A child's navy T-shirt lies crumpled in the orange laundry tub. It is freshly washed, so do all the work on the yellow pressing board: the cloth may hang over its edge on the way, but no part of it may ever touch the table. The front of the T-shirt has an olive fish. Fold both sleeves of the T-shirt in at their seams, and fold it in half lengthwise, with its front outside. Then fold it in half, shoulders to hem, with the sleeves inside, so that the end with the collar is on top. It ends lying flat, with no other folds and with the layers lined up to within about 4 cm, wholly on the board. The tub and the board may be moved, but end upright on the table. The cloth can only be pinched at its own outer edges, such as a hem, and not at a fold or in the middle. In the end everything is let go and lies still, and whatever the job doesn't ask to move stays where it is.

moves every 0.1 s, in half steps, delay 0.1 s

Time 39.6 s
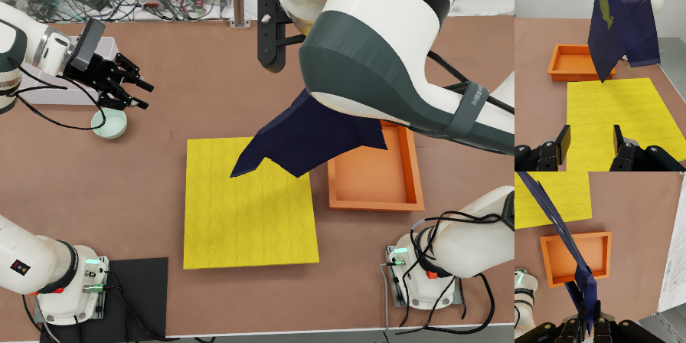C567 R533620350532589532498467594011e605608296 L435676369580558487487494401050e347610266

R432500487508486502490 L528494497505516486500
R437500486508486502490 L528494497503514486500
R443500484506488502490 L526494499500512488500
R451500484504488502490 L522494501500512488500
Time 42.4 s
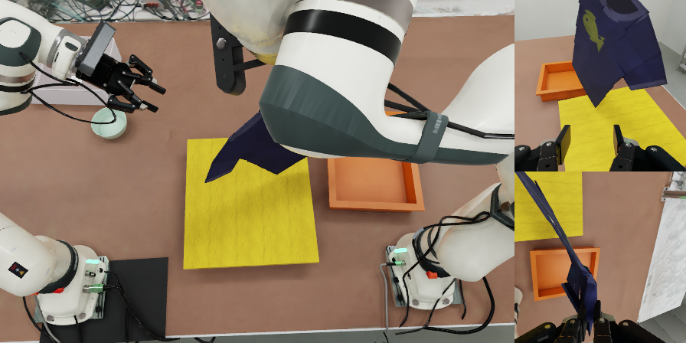C567 R519620348528586542489459591011e597610300 L441675367583551479475501403050e348608271

L498500496
L498500496
L498500496
L498500496
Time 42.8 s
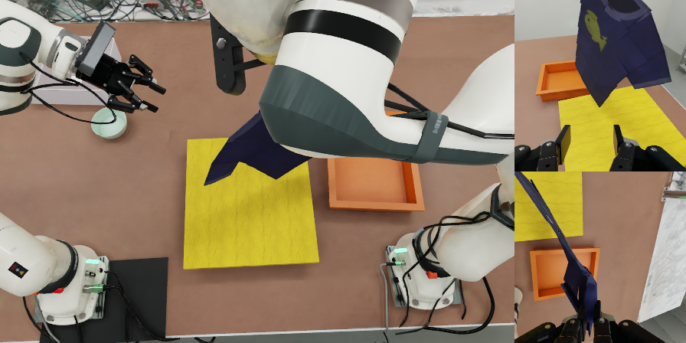C567 R519620348528586542489459591011e597610300 L441675367583551479475501403050e348608271

L498500496
L498498496
L498498498
hold
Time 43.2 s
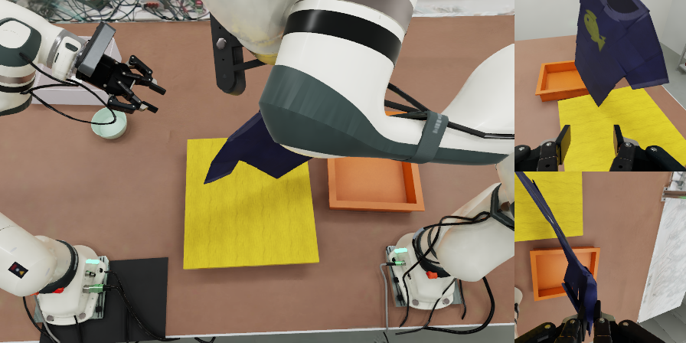C567 R519620348528586542489459591011e597610300 L441675367583551479475500403050e348608271

hold
hold
hold
hold
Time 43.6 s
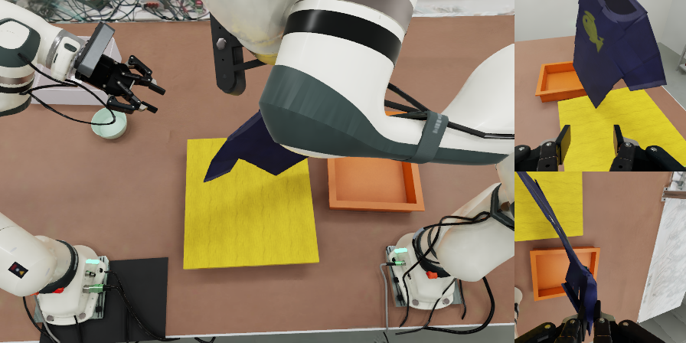C567 R519620348528586542489459591011e597610300 L441675367583551479475501403050e348608271

hold
hold
hold
hold
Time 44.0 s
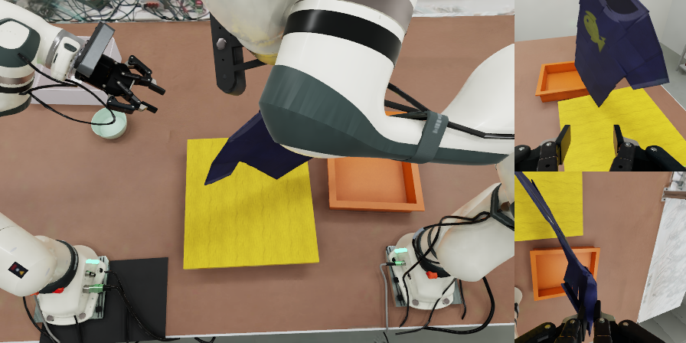C567 R519620348528586542488459591011e597610300 L441675367583551479475501403050e348608271

hold
hold
hold
hold
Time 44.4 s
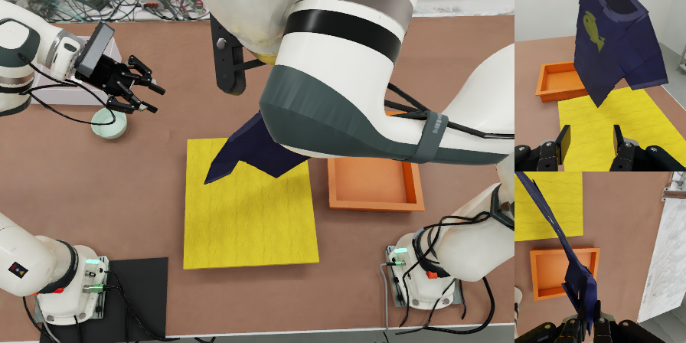C567 R519620348528586542489459591011e597610300 L441675367583551479475501403050e348608271

hold
hold
hold
hold
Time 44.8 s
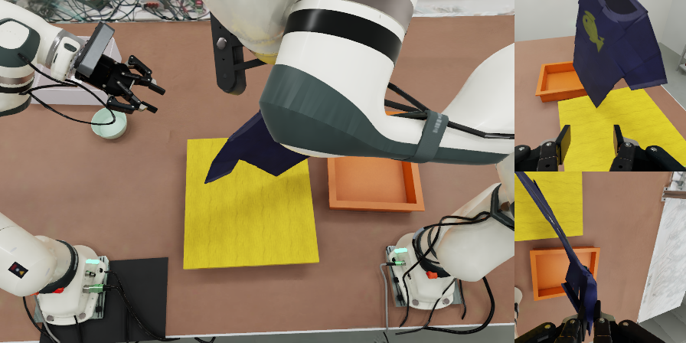C567 R519620348528586542489459591011e597610300 L441675367583551479475501403050e348608271

hold
hold
hold
hold
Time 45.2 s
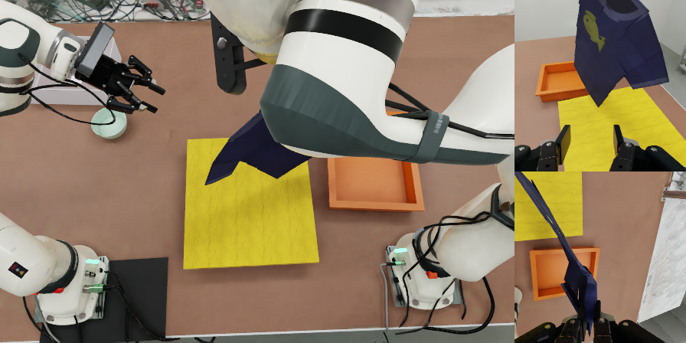C567 R519620348528586542489459591011e597610300 L441675367583551479475501403050e348608271

hold
hold
hold
hold
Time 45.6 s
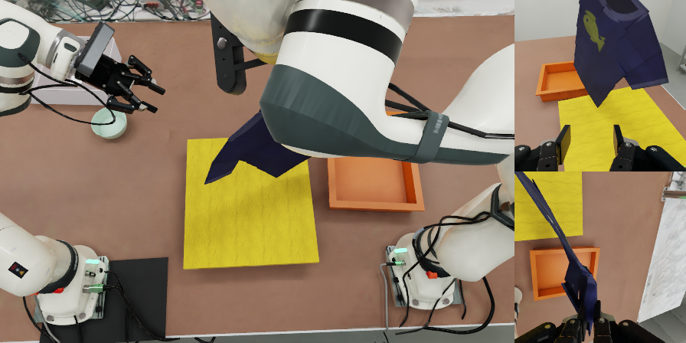C567 R519620348528586542489459591011e597610300 L441675367583551479475501403050e348608271

hold
hold
hold
hold
hold
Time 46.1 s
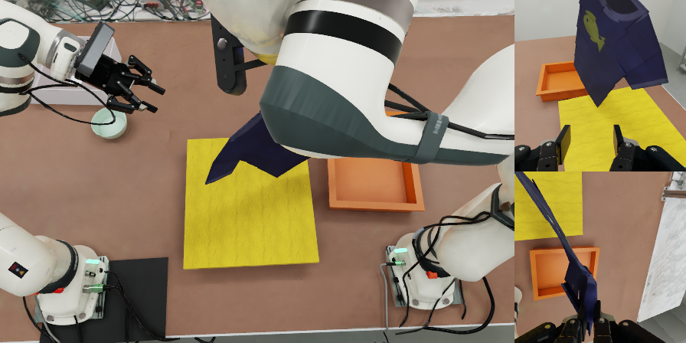C567 R519620348528586542488459591011e597610300 L441675367583551479475501403050e348608271

hold
hold
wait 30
L513498474500488504500
L526498447498476510500
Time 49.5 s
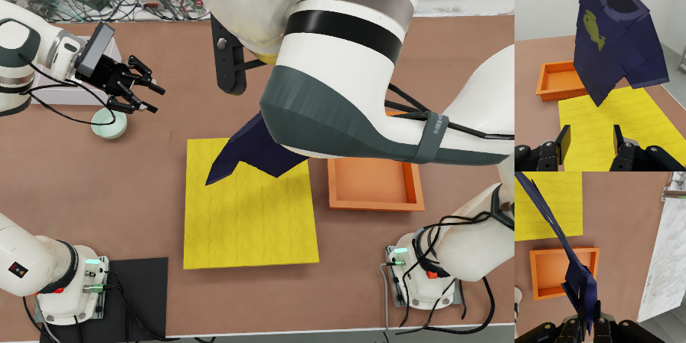C567 R519620348528586542488459591011e598610300 L441675367583552479476500403050e348609270

L531496433498474510500
L532490409500468508500
L526486399502464506500
L520486407502464502500
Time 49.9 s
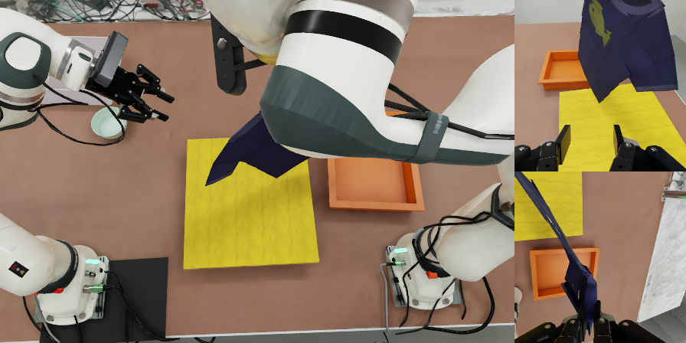C567 R519620348528586542488459591011e598610300 L448677361580559488487497401050e346611262

L520486405500462502500
L520488405500460502500
L517490417500464502500
L519492415500464502500
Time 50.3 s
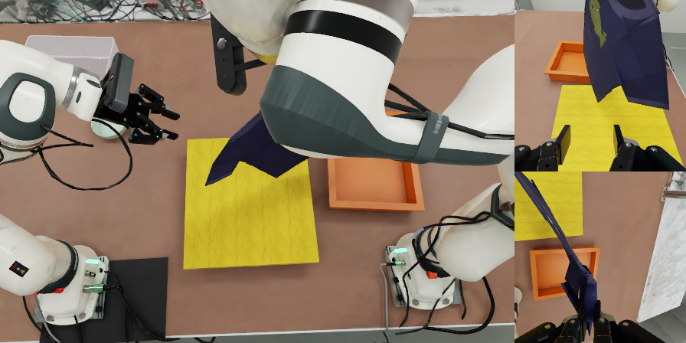C567 R519620348528586542488459591011e598610300 L454676347576565503507497400050e342620243

L519492415500462504500
L515492427500466502500
L517490425500464502500
L517490425500462504500
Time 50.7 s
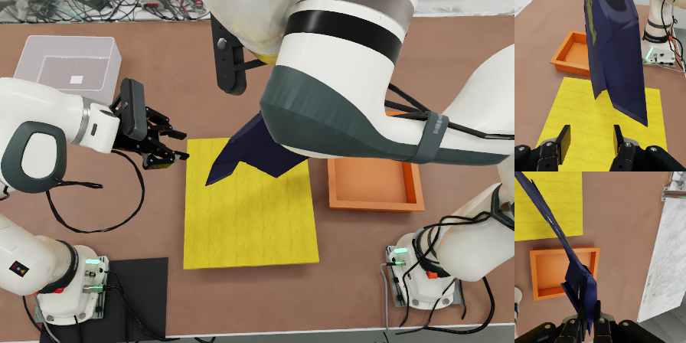C567 R519620348528586542488459591011e598610300 L460676335570570515523498403050e341629230

L513490434502466502500e502598410
L515494435504464504500e509602412
L516492439504464506500
L510490452502472504500
